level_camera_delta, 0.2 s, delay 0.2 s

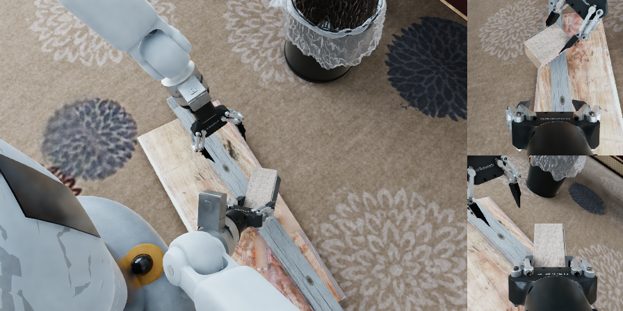R 60 970 280, 44 72 54, 90 -33 -28, 59. L -10 984 404, 40 86 -32, -82 18 -55, 87. Camera 1128, 0 93 37, 100 0 0

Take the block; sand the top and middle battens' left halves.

R529486509496448454489 L524466480532502450501
